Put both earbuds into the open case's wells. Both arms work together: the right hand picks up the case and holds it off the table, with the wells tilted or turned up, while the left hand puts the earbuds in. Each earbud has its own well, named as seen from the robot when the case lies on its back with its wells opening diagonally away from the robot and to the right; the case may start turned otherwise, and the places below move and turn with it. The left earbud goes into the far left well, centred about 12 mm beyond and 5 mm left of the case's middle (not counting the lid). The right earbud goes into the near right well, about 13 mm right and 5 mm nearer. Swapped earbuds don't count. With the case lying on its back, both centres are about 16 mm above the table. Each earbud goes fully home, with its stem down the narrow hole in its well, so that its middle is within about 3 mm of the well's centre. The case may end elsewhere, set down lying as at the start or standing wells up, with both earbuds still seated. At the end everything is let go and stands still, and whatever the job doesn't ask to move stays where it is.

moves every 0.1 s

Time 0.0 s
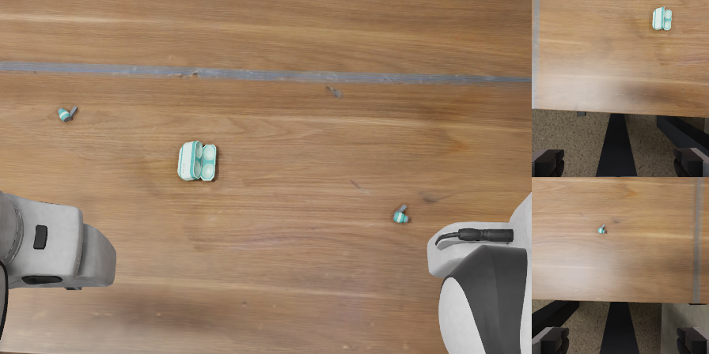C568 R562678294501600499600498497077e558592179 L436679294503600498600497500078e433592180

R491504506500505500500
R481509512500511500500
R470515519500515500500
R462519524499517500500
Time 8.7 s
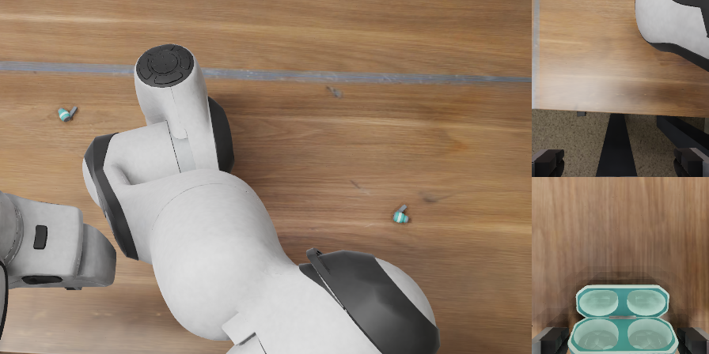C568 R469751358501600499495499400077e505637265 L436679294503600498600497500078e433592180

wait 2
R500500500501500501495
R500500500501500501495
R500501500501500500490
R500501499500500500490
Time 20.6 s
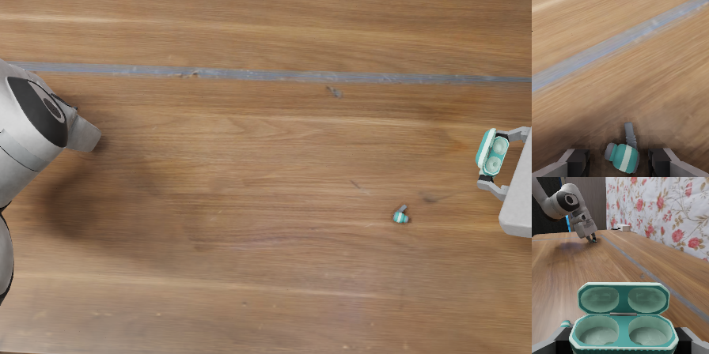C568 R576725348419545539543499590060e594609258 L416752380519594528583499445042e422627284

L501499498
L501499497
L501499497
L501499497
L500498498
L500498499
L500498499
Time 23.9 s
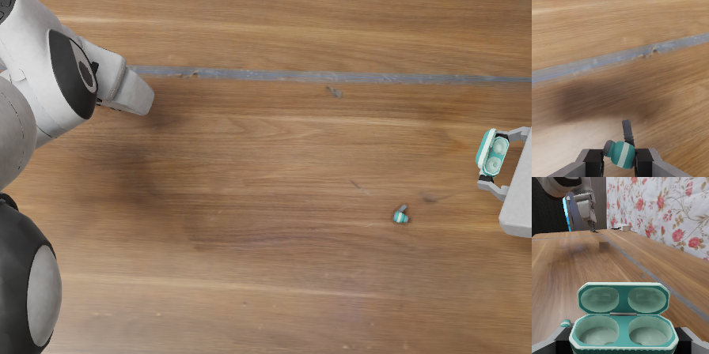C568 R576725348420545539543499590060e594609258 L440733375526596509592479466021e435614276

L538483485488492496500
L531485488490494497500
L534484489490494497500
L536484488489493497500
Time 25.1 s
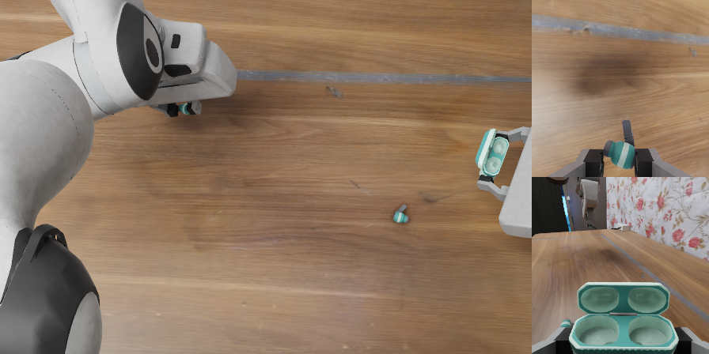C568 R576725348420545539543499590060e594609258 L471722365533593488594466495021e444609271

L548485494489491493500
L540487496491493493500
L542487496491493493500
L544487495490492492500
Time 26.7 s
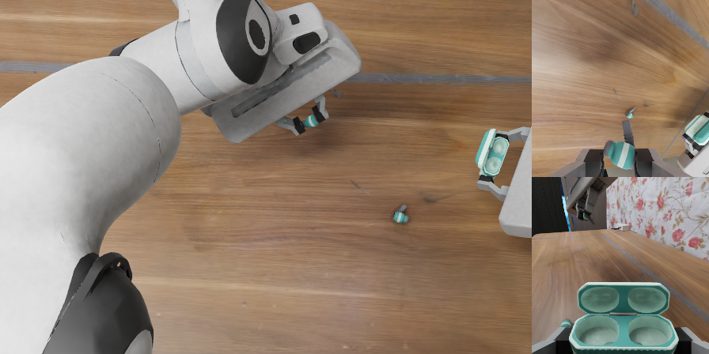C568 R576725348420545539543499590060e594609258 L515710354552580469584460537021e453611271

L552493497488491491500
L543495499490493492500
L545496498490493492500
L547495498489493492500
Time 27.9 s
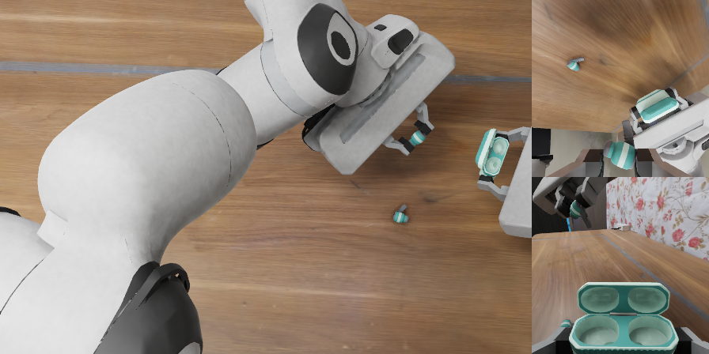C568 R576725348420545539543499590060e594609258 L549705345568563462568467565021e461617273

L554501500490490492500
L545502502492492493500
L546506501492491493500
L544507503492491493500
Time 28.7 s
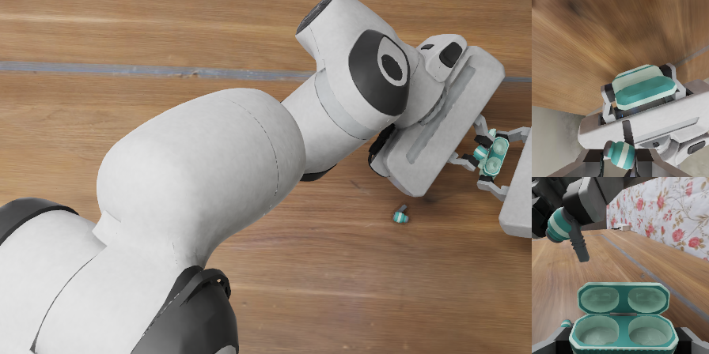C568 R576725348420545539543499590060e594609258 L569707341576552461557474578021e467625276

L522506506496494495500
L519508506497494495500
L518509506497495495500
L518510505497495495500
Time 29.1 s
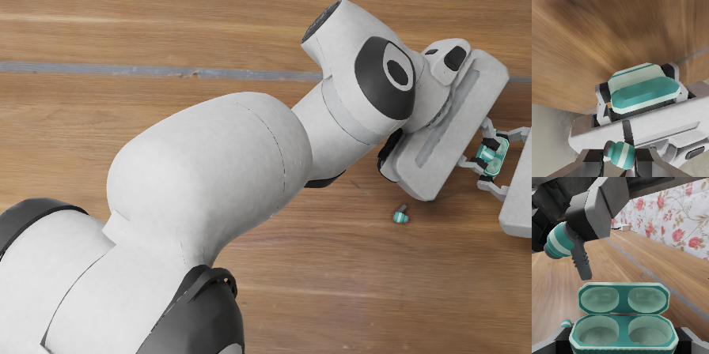C568 R576725348420545539543499590060e594609258 L572708341578550462554476581021e468626276

L518510505496495495500
L518510505496495495500
L518509505497495495500
L516506505498495496500
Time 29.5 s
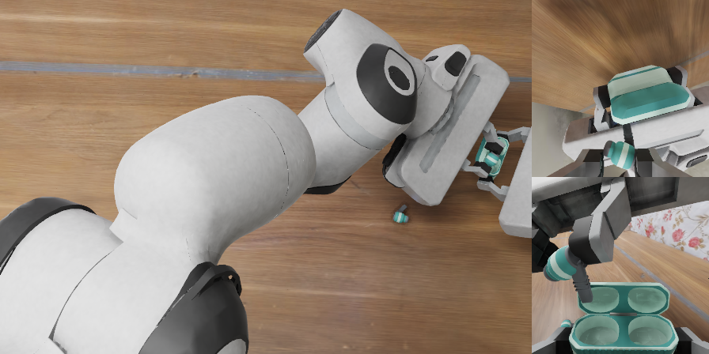C568 R576725348420545539543499590060e594609258 L574711340580547462552478583021e468629277

L514504506499496496500
L512502506500497497500
L511501506500497497500
L511502506500497497500
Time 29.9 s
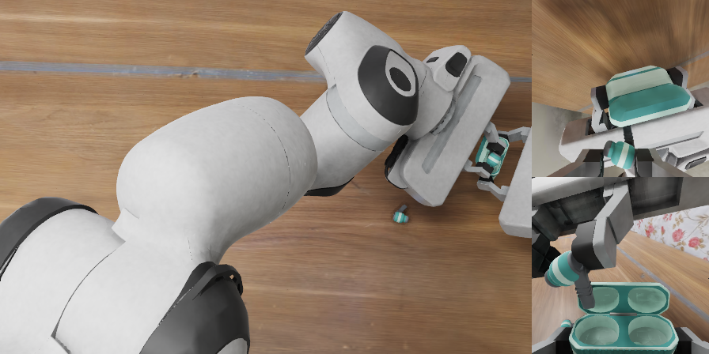C568 R576725348420545539543499590060e594609258 L574711341580547463551479583021e469629277

L511502505500497497500
L510503504500498497500
L507503503
L503502502
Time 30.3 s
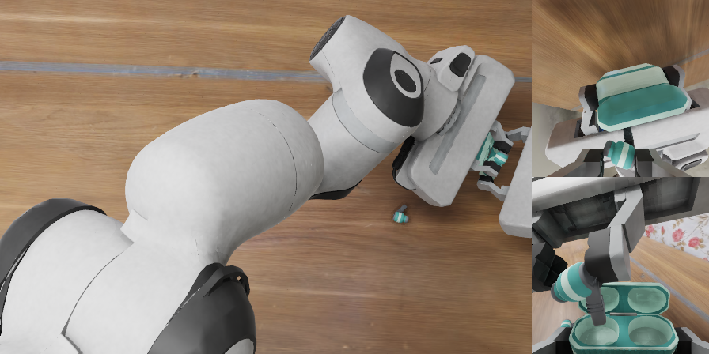C568 R576725348420545539543499590060e594609258 L577711341582545464549479585021e470631278

hold
hold
L498498500
L498499499
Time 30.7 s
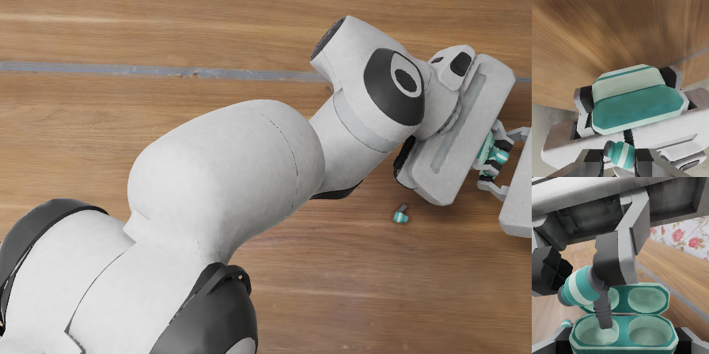C568 R576725348420545539543499590060e594609258 L577712342582544465548478585021e470632278

L498499499
L498499499
L498499499
L498499499
L498499499
L498499499
L497500499
L496501499499500498500
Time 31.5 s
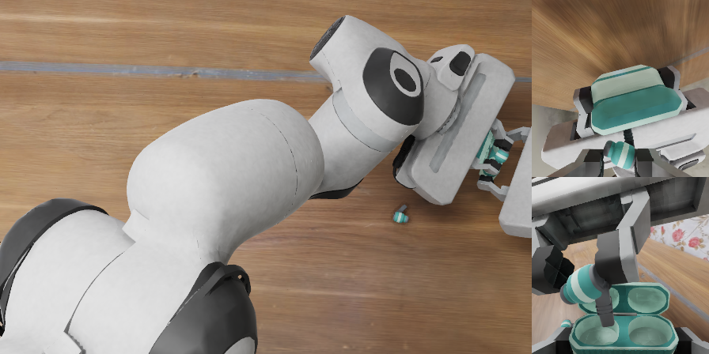C568 R576725348420545539543499590060e594609258 L577712342583544465548477585021e470632278

L496503499
L497504498
L498507497
L500509497
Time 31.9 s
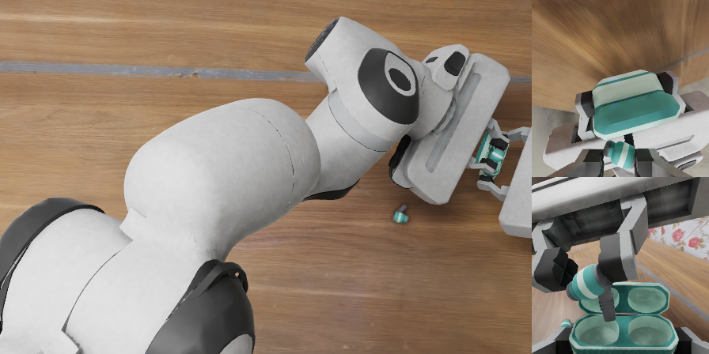C568 R576725348420545539543499590060e594609258 L576712343583543465548477585021e470632278

L502511497
L503511497
L504510498
L505509499
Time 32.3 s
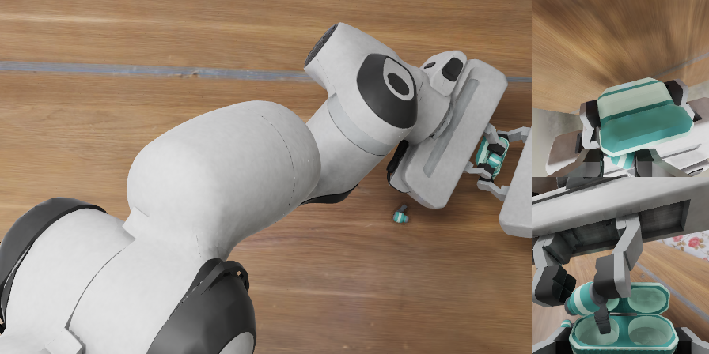C568 R576725348420545539543499590060e594609258 L576715342583543465548477585021e470633279

L505508500
L505508500
L505507501
L505505502
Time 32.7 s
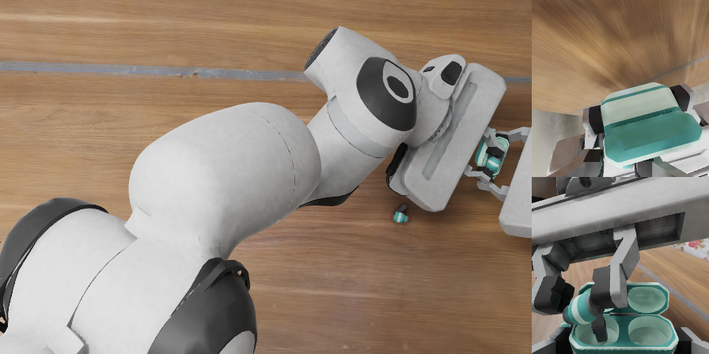C568 R576725348420545539543499590060e594609258 L576716341583543464548477585021e470633279

L505504502
L505504502
L505503502
L505503502
L505503502
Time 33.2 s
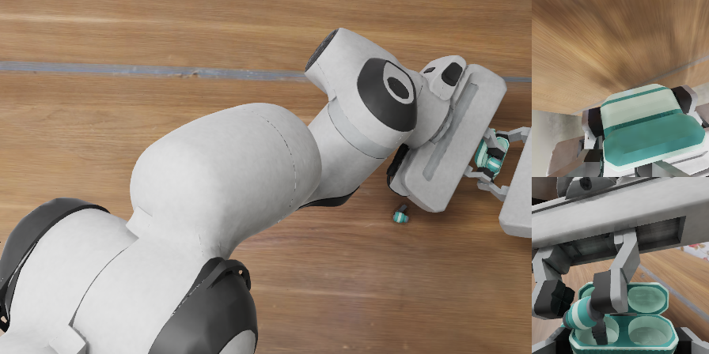C568 R576725348420545539543499590060e594609258 L577717341583543464548477585021e470634279

L504502502
L502502502
hold
hold
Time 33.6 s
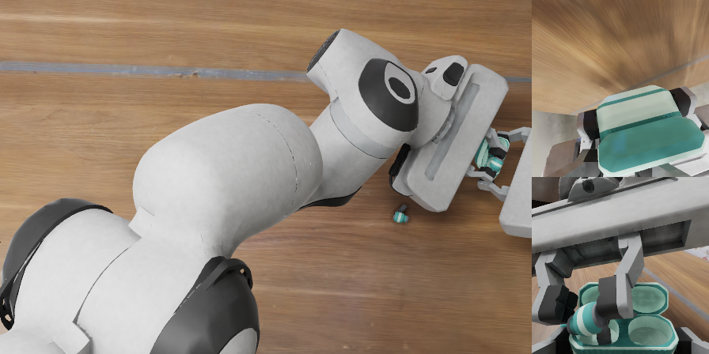C568 R576725348420546539543499590060e594609258 L577717342583542464548477585021e470635280

hold
hold
L500500500501500501514
L500500500501500501510
L500500500501500501506
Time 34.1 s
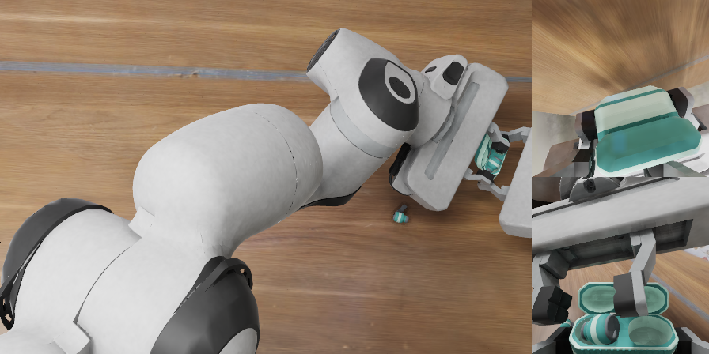C568 R576725348420546539543499590060e594609258 L577717342584542465548477585031e470635280

hold
hold
hold
hold
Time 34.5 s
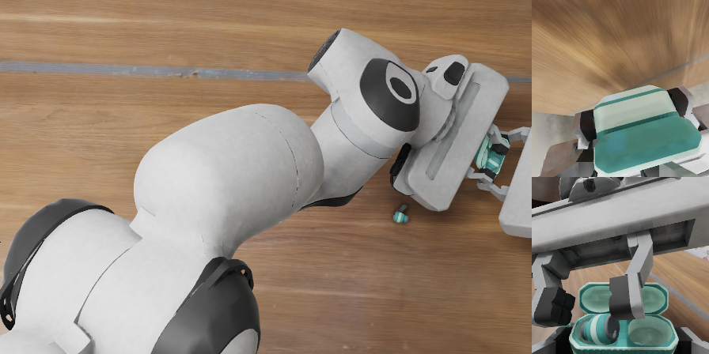C568 R576725348420546539543499590060e594609258 L578717342583542465548477585029e471635280

hold
L498500499
L498500499
L498500499
L498500499
L498500499
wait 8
L498492499
L497486500
L496485500503504501513
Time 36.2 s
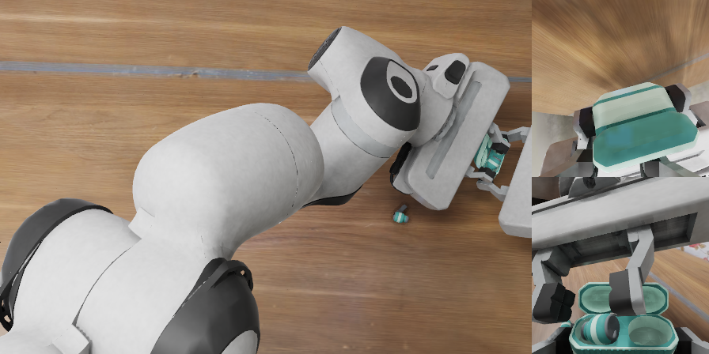C568 R576725348420545539543499590060e594609258 L577716342583543465548476584033e471634279

L494486500507507503513
L490486499511511505506
L488485498515514506500
L482486495517517506500
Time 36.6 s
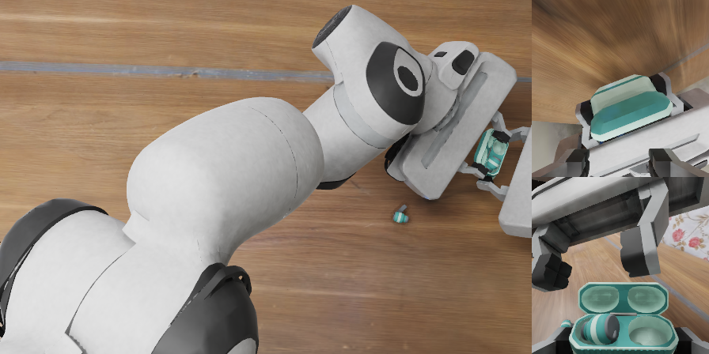C568 R576725348420545539543499590060e594609258 L575712343577552464557468575042e470631278

L477487492517518506500
L473494488517518507500
L471500485518518507500
L471506482518518507500
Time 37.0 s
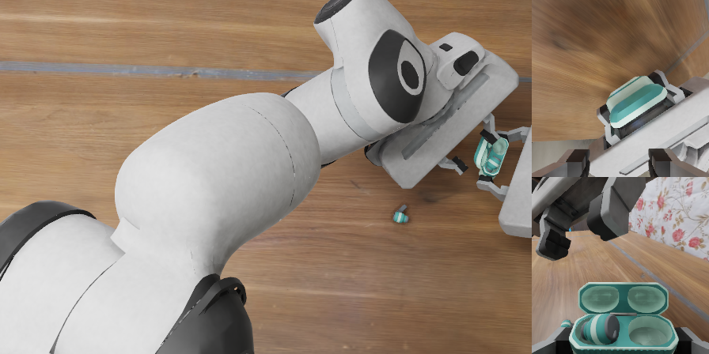C568 R576725348420545539543499590060e594609258 L567711342567565463571459557042e469625274

L472511480518518507500
L475515481519517507500
L477517482520517507500
L479519482520516508500
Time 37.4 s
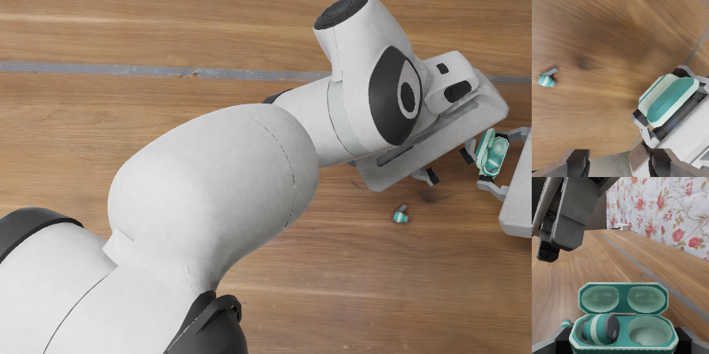C568 R576725348420545539543499590060e594609258 L560715338556576466582455535042e469620271

L480520482520516508500
L481521483520516508500
L481522484520517507500
L482523485520517507500
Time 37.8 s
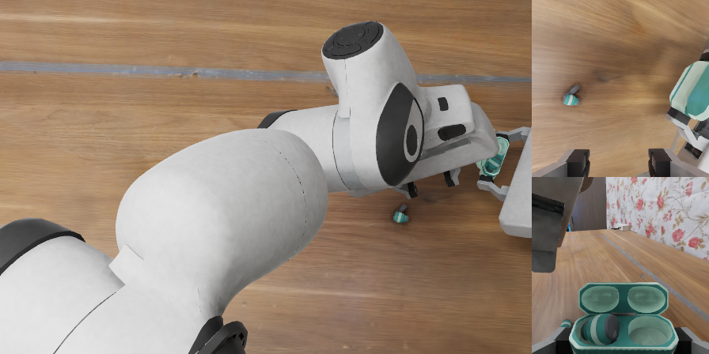C568 R576725348420545539543499590060e594609258 L554721335545586475589456511042e470616267

L482524486520517507500
L484525487520517507500
L485526487520517508500
L488526489520517508500
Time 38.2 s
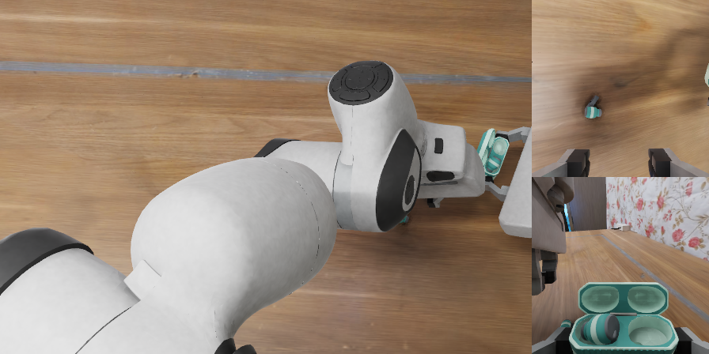C568 R576725348420545539543499590060e594609258 L549729332536593487592463486042e471614264

L490525491519516507500
L493518493513512505500
L495517496513511505500
L496516498514511505500
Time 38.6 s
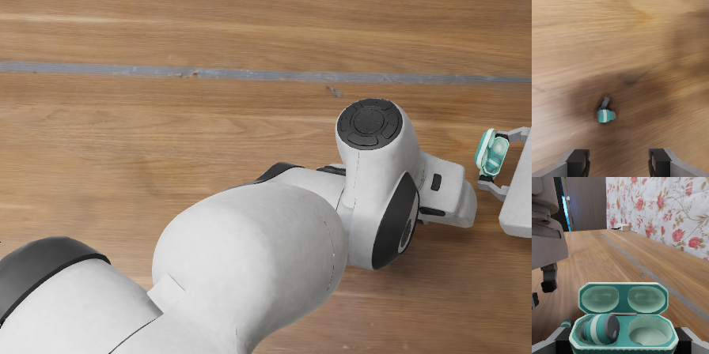C568 R576725348420545539543499590060e594609258 L547735330530595498590471469042e474614262

L497514499512510505500
L499515499512510505500
L501515501512511505500
L501516502512511505500
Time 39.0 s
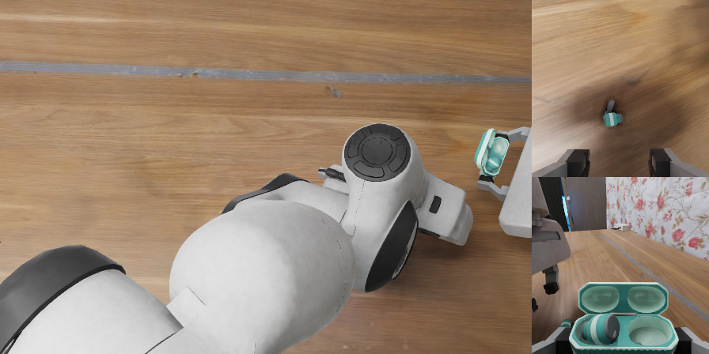C568 R576725348420545539543499590060e594609258 L546737330526596508587480456042e477614260

L502517503515512506500
L502518503517514506500
L503517503517514506500
L503515502515513506500
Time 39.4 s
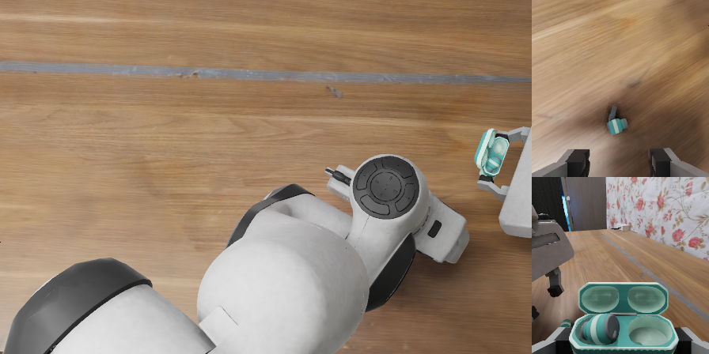C568 R576725348420545539543499590060e594609258 L546739331523595521581493442042e480616258

L503512502510509504500
L502510503506505503500
L502508503503502501500
L501508504
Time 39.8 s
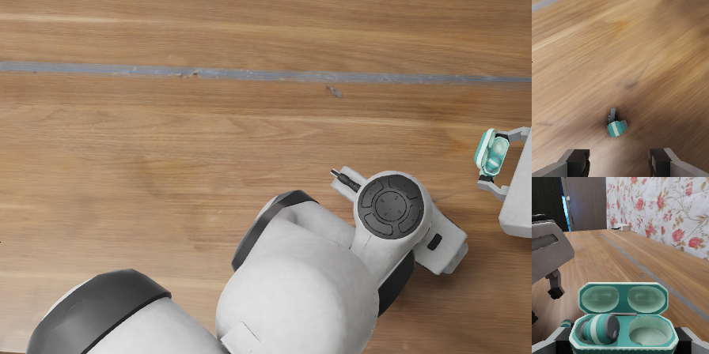C568 R576725348420545539543499590060e594609258 L546740331522594526578499438042e483617256

L501508503
L501508502
L502508502
L502506502
